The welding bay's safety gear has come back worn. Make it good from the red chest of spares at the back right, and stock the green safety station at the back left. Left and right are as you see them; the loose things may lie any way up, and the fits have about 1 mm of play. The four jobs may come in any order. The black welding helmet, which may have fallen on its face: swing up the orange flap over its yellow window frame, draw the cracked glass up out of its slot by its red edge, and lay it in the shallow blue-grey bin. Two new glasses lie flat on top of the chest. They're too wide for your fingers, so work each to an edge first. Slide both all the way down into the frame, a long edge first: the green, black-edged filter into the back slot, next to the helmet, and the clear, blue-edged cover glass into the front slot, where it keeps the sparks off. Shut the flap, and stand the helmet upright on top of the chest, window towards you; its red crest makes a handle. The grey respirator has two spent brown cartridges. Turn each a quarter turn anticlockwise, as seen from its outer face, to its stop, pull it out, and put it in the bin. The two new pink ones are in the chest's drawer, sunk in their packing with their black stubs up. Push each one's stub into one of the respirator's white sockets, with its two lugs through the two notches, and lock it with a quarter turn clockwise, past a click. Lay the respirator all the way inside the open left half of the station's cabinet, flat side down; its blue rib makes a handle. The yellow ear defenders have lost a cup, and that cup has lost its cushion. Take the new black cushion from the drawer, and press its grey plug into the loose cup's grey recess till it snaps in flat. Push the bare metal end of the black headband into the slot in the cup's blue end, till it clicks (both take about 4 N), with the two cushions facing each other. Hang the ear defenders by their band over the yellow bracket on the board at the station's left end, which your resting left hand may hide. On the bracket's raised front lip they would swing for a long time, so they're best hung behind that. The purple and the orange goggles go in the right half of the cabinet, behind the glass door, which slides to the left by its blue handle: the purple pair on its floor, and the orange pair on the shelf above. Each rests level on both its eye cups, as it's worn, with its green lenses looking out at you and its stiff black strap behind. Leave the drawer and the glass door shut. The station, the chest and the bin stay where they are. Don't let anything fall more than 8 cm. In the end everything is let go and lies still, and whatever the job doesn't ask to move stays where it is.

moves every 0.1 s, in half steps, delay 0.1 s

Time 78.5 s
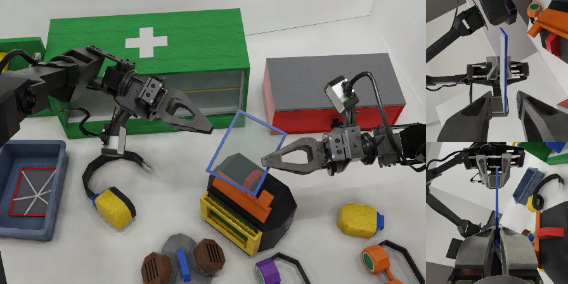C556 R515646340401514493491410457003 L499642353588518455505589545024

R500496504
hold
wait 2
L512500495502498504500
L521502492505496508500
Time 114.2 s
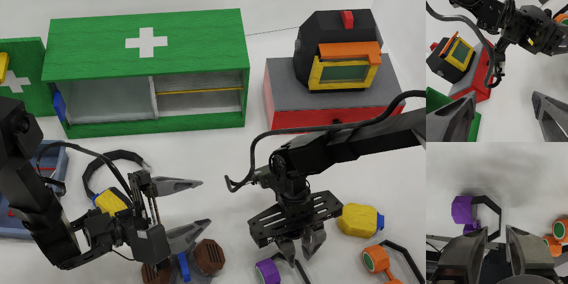C556 R535694316517592464408501460025 L496663334589519542518569430058

R517506483494500494500
R517506485496500494500
R517506485496502494500
R513504487
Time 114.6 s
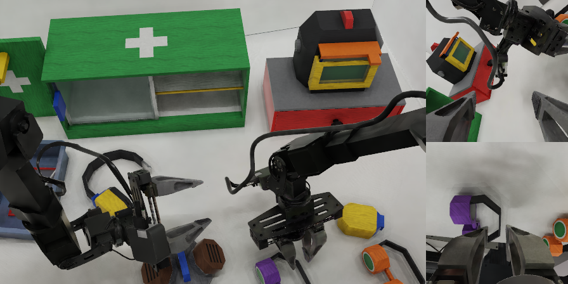C556 R536694315518591463408502460025 L496662334589519542518569430058

R509502491
R504502494
hold
hold
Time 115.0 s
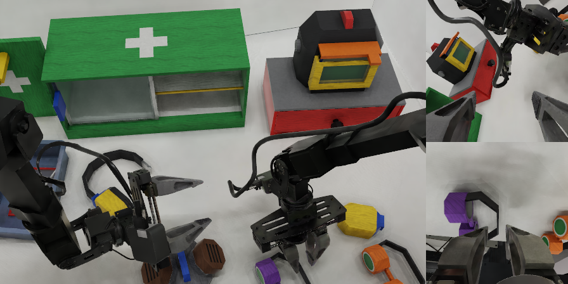C556 R537695314519590462408503461025 L496662334589519542518569430058

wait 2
R504514494
R507524491
R507528492
R502522494
R502518494
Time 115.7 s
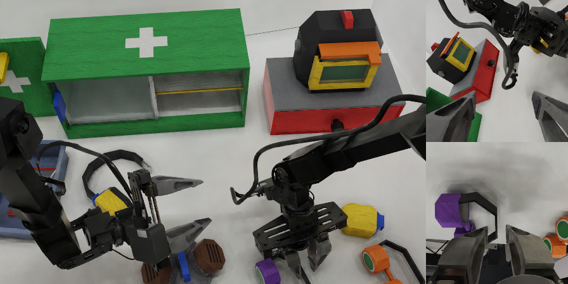C556 R538699313520590462408504461025 L496662334589519542518569430058

R500516494
R502516494
R502514494
R502514494
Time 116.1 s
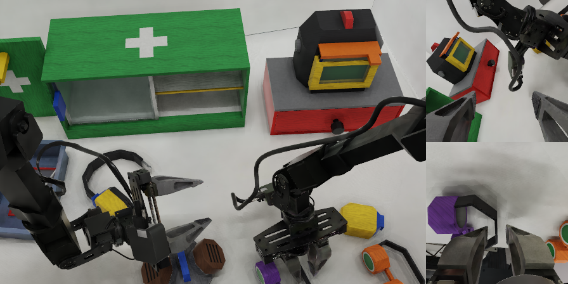C556 R539702311520590462408504461025 L496662334589519542518569430058

R500512494
R500508496
R500504500
hold
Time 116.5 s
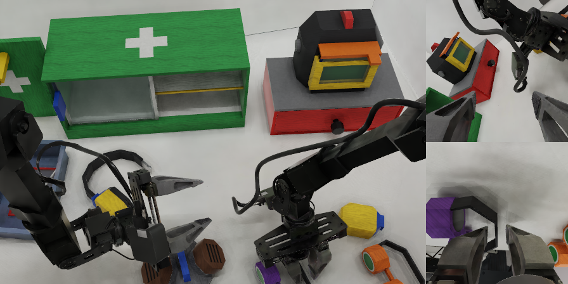C556 R539703311520590462408504461025 L496662334589519542518569430058

hold
hold
hold
R500500500500498502475
R500500500500498502475
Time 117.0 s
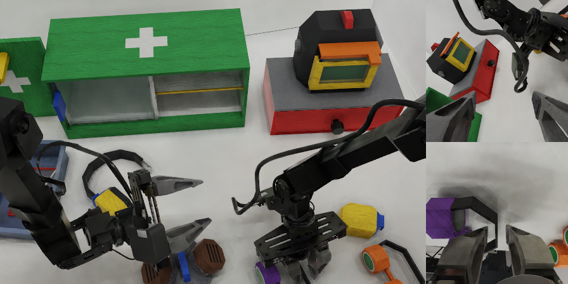C556 R539703311519590462408503460011 L496662334589519542518569430058

R500500502500500500489
hold
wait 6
R498482502 L515502509
R498462502 L531504518
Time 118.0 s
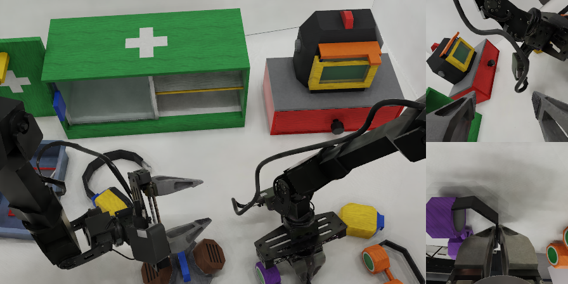C556 R539703310520590461408503460003 L497662334589519542518569430058

R484442525524498500498 L536508521
R474432546546496500498 L533510519500500500500
R456418571572500504498 L519508516
R447408588586504509498 L507506509
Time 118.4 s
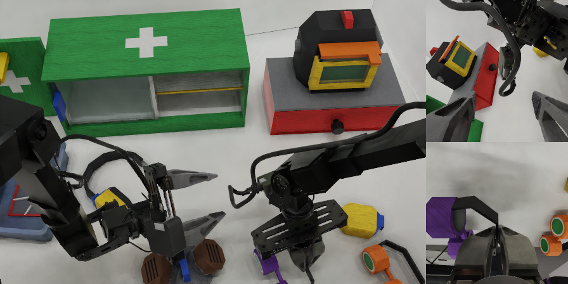C556 R536693318521596482408514464003 L503663337589518541518570431058

R445406592585512517498 L500506504
R449410588577514522498 L498506502
R458428571557512520498 L500506502
R468444554541510517498 L500506502
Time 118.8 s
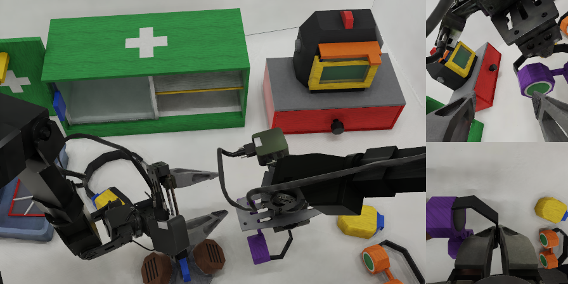C556 R527679334513596526403517482003 L503663338589518542518570431058

R480466530523504512498 L500504502
R485480515513500507498
R489488507506498504498
R494492504
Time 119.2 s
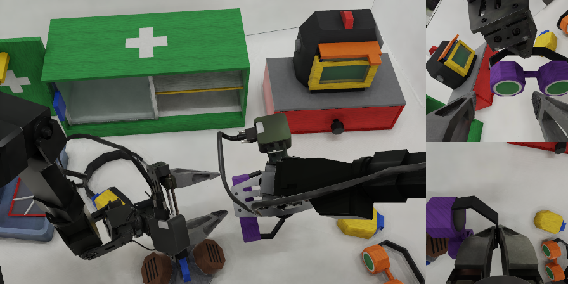C556 R525676337510593534402516486003 L503663338589518542518570431058

R494492502
R494492504
R496496502
R496496500
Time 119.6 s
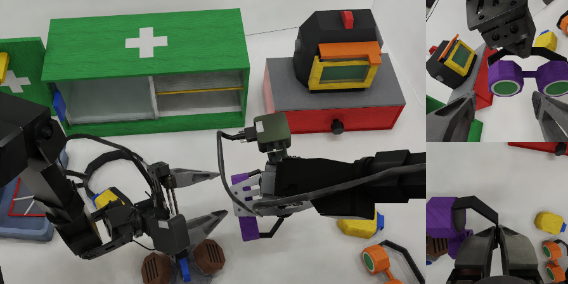C556 R525675338509593535402515486003 L503663338589518542518570431058

hold
hold
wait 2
L514504505
L523506510
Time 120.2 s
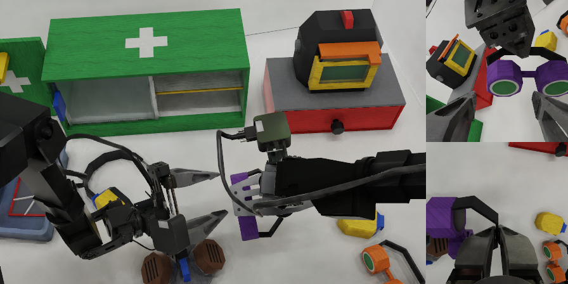C556 R525675338509593535402514486003 L503663338589518542518570431058

L527506510
L521504510
L517502509
L513502509
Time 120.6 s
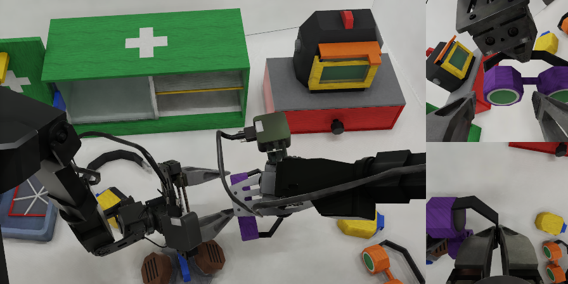C556 R525675338509593535402514486003 L507664340589518541518570431058

L513502509
L511502509
L513500507
L513500507
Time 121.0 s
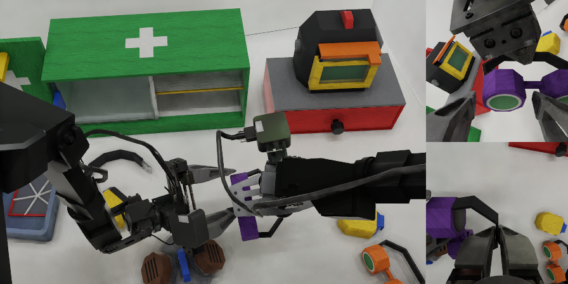C556 R525675338509593535402514486003 L510665341589518542518570431058

L508500507
L504500504
hold
hold
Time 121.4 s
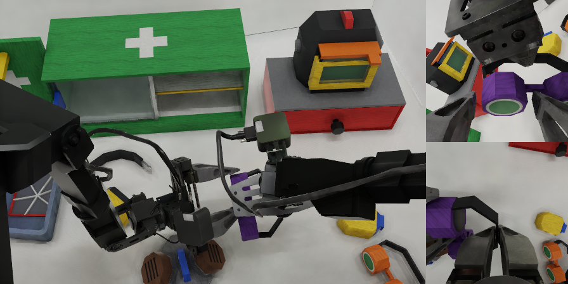C556 R525675338509593535402514486003 L511665341589518542518570431058

hold
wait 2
L500498500500500500460
L500498500500500500460
L500498500500500500460
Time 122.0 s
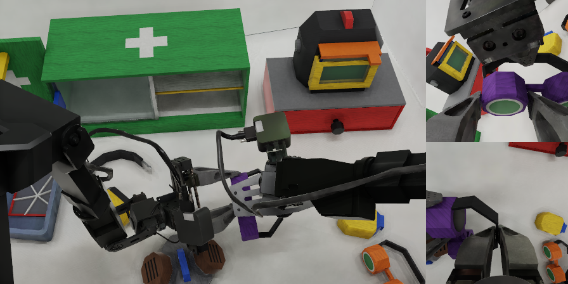C556 R525675337509593535402514486003 L511665341589518542518570431044

L500498498500500500460
L502498498500500500460
L500498500500500500460
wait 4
R498500502500500500521 L500498498
R500500502500500500521
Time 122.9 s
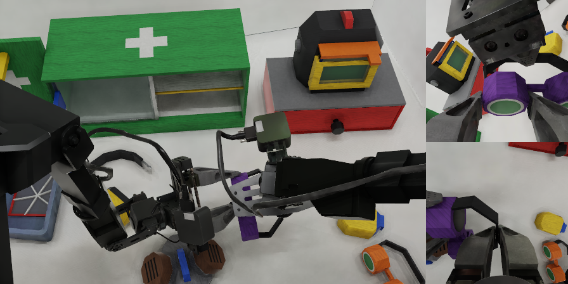C556 R525675338509593535402514486008 L511665342589519542518570431044

R500500500500500500514
hold
R499472488
R498442476
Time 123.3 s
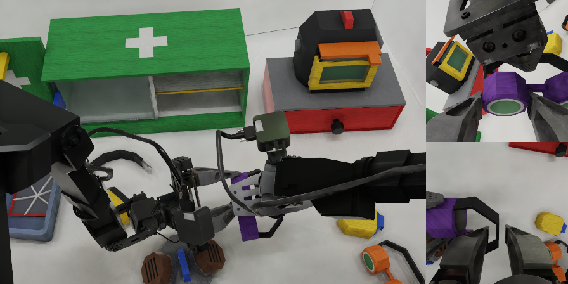C556 R525674337509593535402514486022 L511665342589518542518570431044

R535462465490488497506 L486508519492486499490
R574498458479476492506 L473518540484470499490
R612544459471474492510 L450534568474446496490
R626568460468478494507 L437548589466432495490
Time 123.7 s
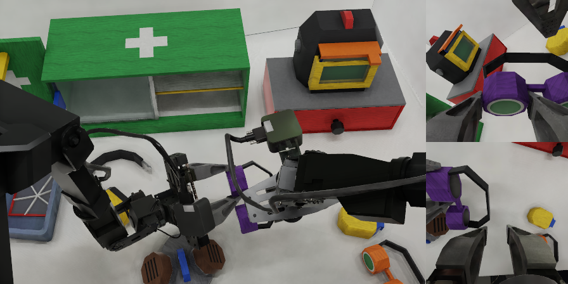C556 R534670331507596528406515471030 L507666348581520555532564430044

R630576460468486497511 L426558599463422491490
R630578458470492500508 L423558606467418485490
R628576460472504504510 L433556593470418480490
R623574462473512506507 L441556582472420476490
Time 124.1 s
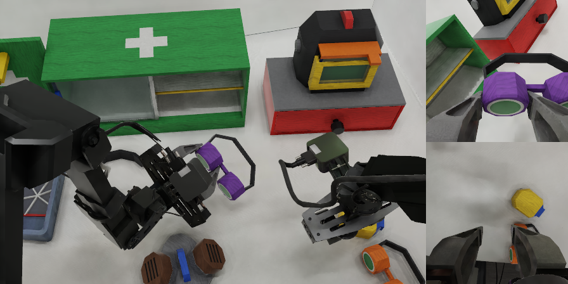C556 R555682325506599512409510460043 L494675365550529582569545443044

R599560468477518506507 L459552557472422468490
R577550470482520505500 L469550542475422464490
R544532473488514503500 L480544528479426460490
R522518478490508499500 L482544523481426456490
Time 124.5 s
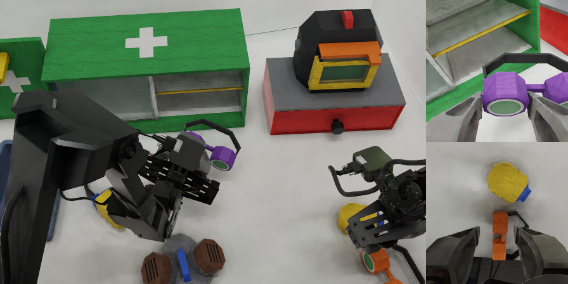C556 R569690324502600504406504467049 L487683373515535592595520477044

R510512479492504499500 L487536517485440463490
R506510480494500500500 L491530513490454469490
R505508482 L495518508495474484490
R506508480494502498500 L498510506496488494490
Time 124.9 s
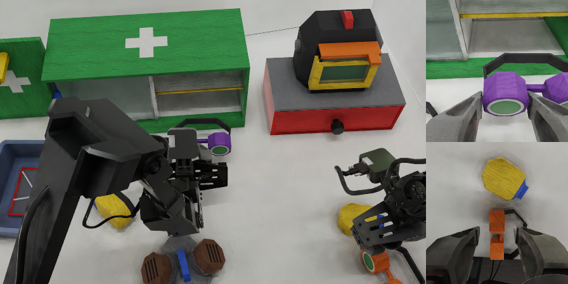C556 R569690323502600503405503468049 L485688375494540591600499507044

R505506486 L502506504
R503504490 L504506504
R502504494 L504502504
R500502496 L504504504
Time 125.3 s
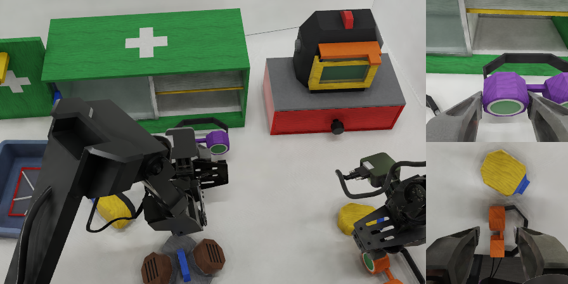C556 R570691321503600501405503468049 L485688375492541591600498509044

L504502502
hold
hold
hold
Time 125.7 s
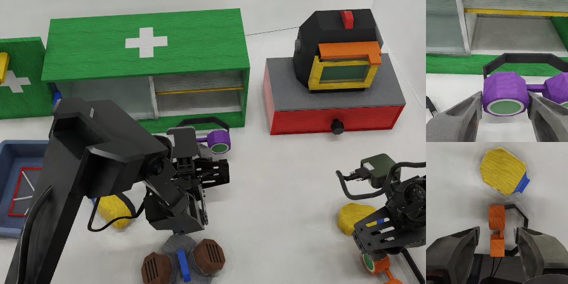C556 R570691321503600500405503469049 L485688375493541591600498509044

hold
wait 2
R500524500 L498500530
R498548500 L493500558
R500558498 L486500579502500500490
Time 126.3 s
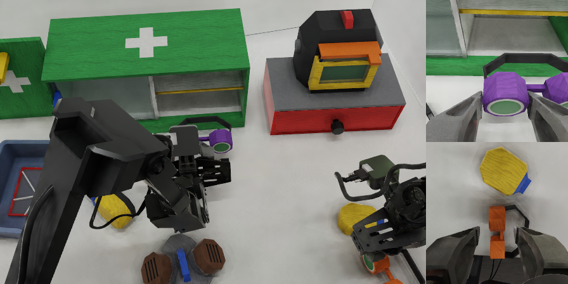C556 R570695321503600500405503469049 L486689379494541591600499507044

R500552498 L483500587
R500536500 L489498567
R502520500 L491498565
R502508498 L495498566
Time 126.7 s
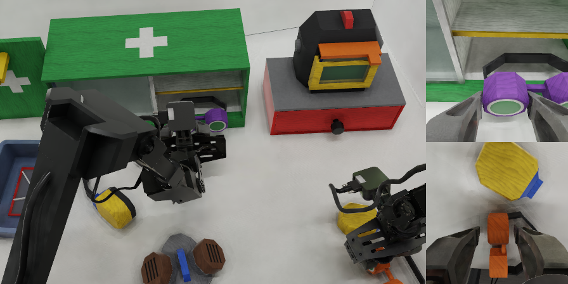C556 R570702321503600500405503468049 L484689392493541591600499508044

L494498556
L490496549
L493494542
L495496538502500500490
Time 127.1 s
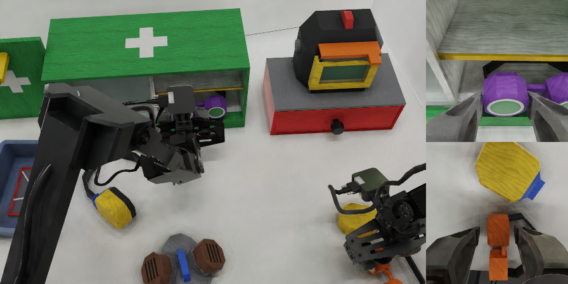C556 R570702321503600501405503468049 L483690400493541591600499508044

L495494534
L494494530
L496492520
L495496516
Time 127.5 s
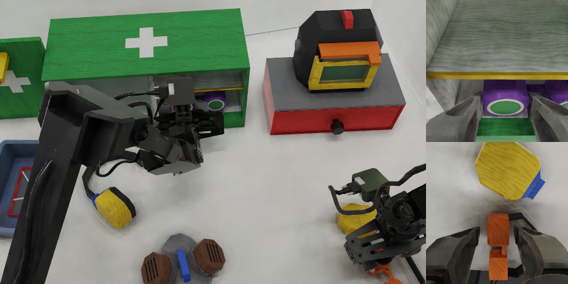C556 R570702321503600500405503468049 L483690404493541591600499507044

L495500516
L495502518
L495502518
L497500518
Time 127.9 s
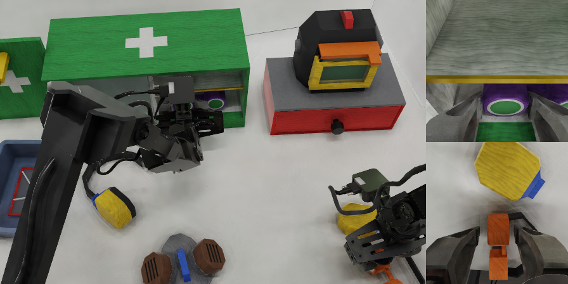C556 R570702321503600500405503468049 L483692406494541591600499507044

L495498514
R500498502500500500460 L495496510
R500500500500500500460 L494498506
R500500500500500500464 L494496506
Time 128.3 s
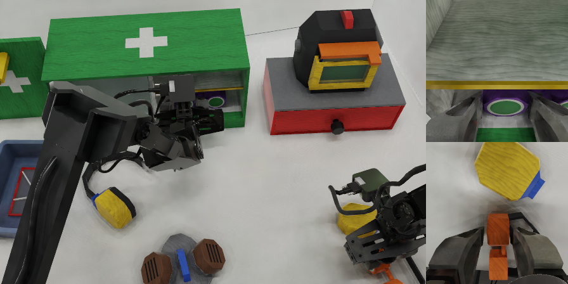C556 R570702321503600500405503468028 L483692407494541591600499507044

R500500500500498500473 L494496506
R500500500500498500473 L494498506
R500500500500500500473 L492498505
L496496504
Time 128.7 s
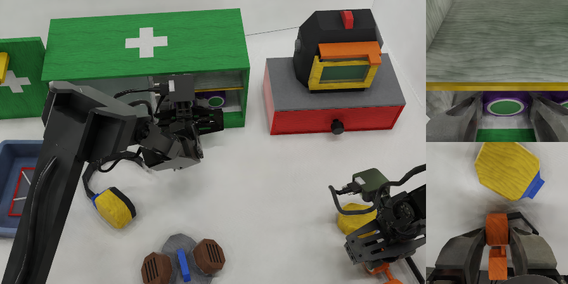C556 R570702321503600501405503468028 L483692407494541591600499507044

L498496504
L500496502502500498514
L502498500500500498512
L504498500500500498511
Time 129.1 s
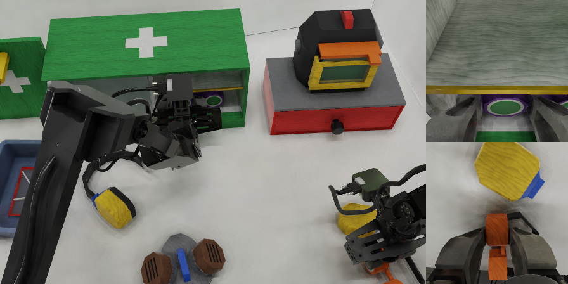C556 R570702321503600501405503468028 L482692408493540591600499508053

hold
hold
hold
hold
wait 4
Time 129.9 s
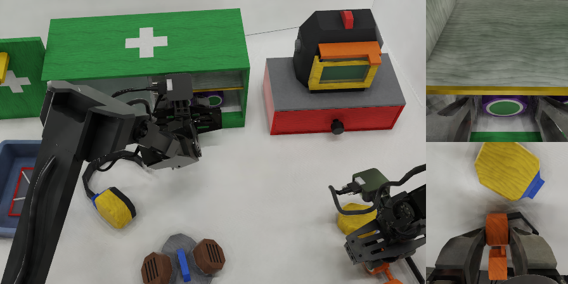C556 R570702321503600501405503468028 L482692408493541591600499508054

R498480502 L504496472
R498462502 L510490449
R479444514511500511490 L513484411
R460432525524500522490 L515478389
R430430545530494530490 L523470383505526514500
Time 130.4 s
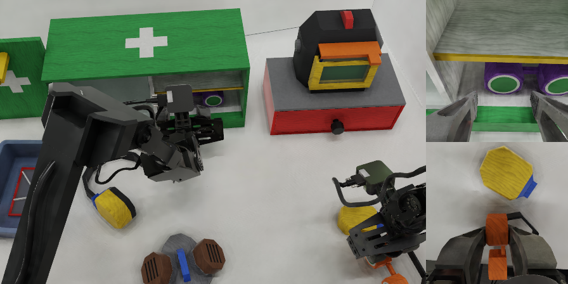C556 R567694323497600507405500469028 L484690396493541591600498509054

R407430557530486530490 L527466386508548529500
R388442571522480526490 L531462392511570537500
R375448580518476522490 L534460394513580539500
R371454584515478519490 L541458387515588535500
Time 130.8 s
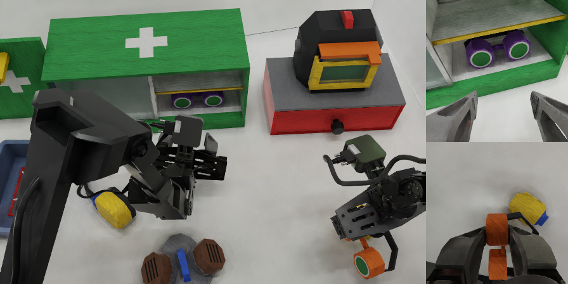C556 R551683333481596520409490459028 L490684377520536591595516473055

R371454586515480517490 L539458381518590529500
R375456582513484517490 L544458377521592520500
R377456581513486517490 L548456375523592512500
R399464564511490515490 L570456403522574502500
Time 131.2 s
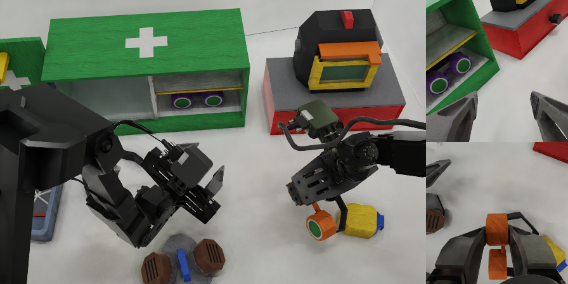C556 R531677346470592524415485449028 L500675358562530572564534431055

R418468554509492513490 L590458429520556496500
R447478534507494509490 L586468455515538493500
R468484520504496506490 L574474474513526493500
R481488513 L539484489508512497500
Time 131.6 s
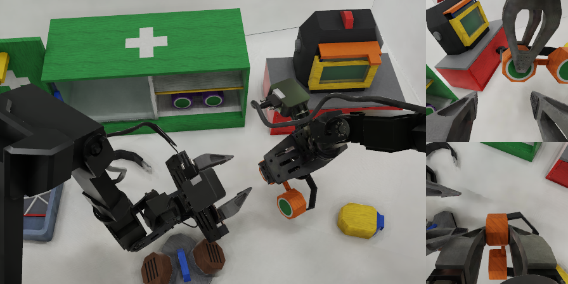C556 R522674351465590525418483446028 L514668350580521556546539420055

R483490511 L516494495
R485488511 L504500494
R485488511 L500502496
R489492507 L500504496
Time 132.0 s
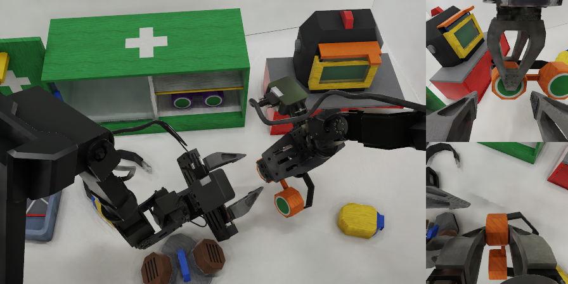C556 R521673352464590525418483446028 L516668350581519555545540420055

R494494506 L500502496
R496498502 L500502496
L500504496
hold
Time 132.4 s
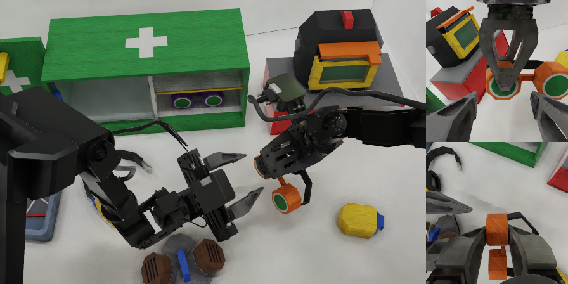C556 R521673353464590525418482445028 L516667350581519555544541420055

L498502498
L498504498
L498502500
L498502498
L498504500
L498502502
hold
L498504498
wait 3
L509504509
L519508516498498500500
L525508518
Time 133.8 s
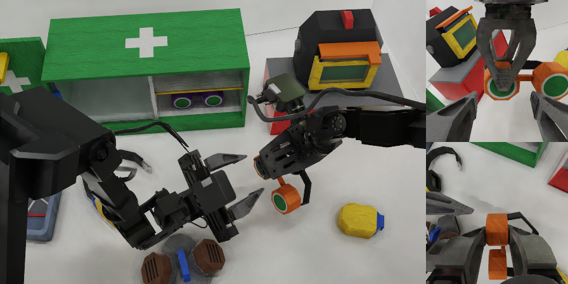C556 R520673353464590525418482445028 L516669350581520555544541420055

L525504516
L521500514
L517500513
L519500512
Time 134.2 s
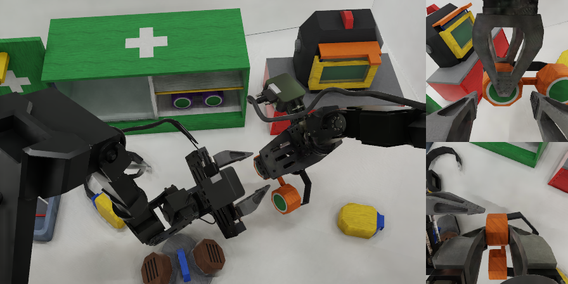C556 R520673353464590525418482445028 L519670352581520555544541420055

L519500512
L517500511
L517498511
L513498509
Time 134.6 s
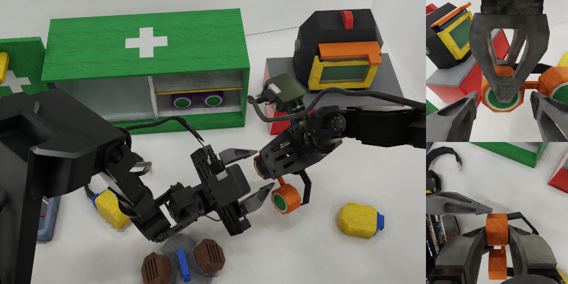C556 R520673353464590526418482445028 L521670354581520555544541420055

L511496507
L508496505
L508496503
L508496503
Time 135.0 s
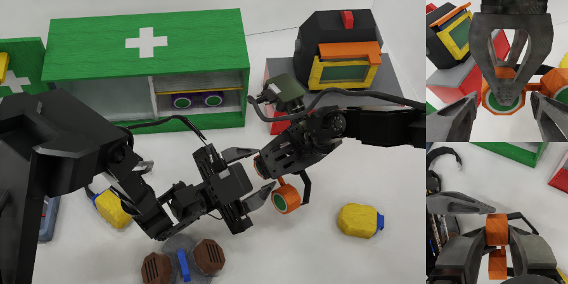C556 R520673353464590526418482445028 L522670354581520555544541420055

L508496505
L506498502
L502498502500500500460
L502498500500500500460
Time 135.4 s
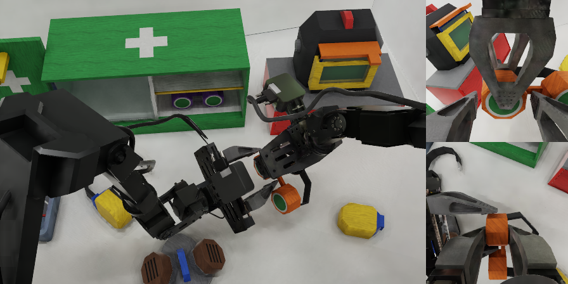C556 R520673353464590525418482445028 L522670355581520556545540420049

L502498498500500500460
L502498498500500500460
L502498498500500500460
L502498498
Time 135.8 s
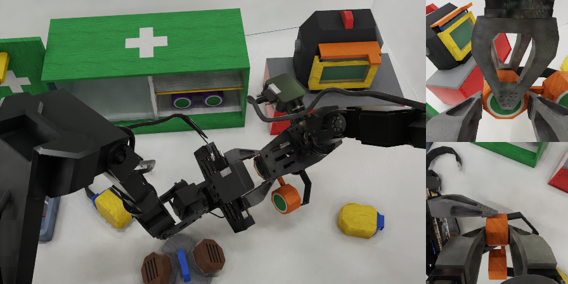C556 R520673353464590525418482445028 L522670355580520556545540420044

L502498498
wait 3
R500500498500500500521
R500498500502500500521
R500498500502500500517
L496498504
L494498506
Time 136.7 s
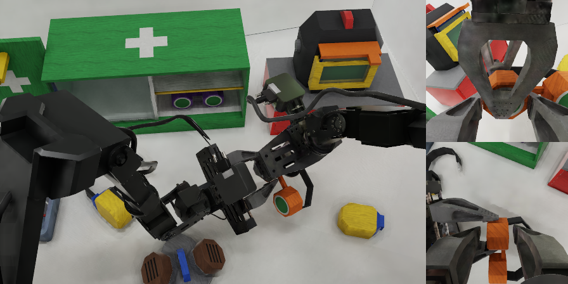C556 R520673353463589526419483445047 L523670354581520555544540420044

L496498506
L498498506
L496498504
L496498504
R513480493 L496500502
R523456488 L498498502
R527446486 L477500512494482494490
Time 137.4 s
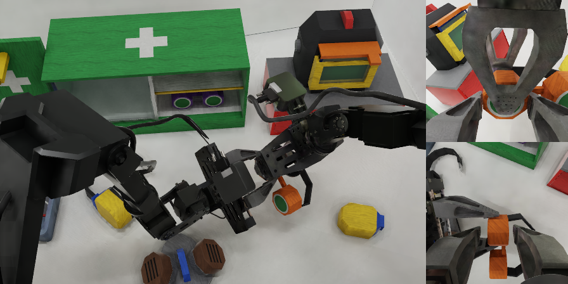C556 R521669352463589526419483444047 L523670354581520556545540420044

R527450488 L454498526487462485490
R521472492 L424500542484436477490
R512490497 L404502549484422471490
R508502501 L394504550491414467490
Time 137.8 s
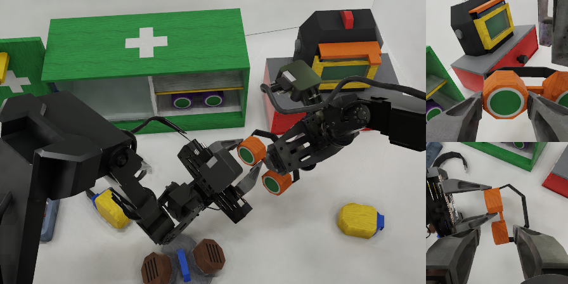C556 R524662350463589527419483444047 L511668363560514579574526438044

R506504502 L386510551497410468490
R506504502 L394510548505414468490
R506504502 L404506547510418469490
R504504502 L427504536512436475490
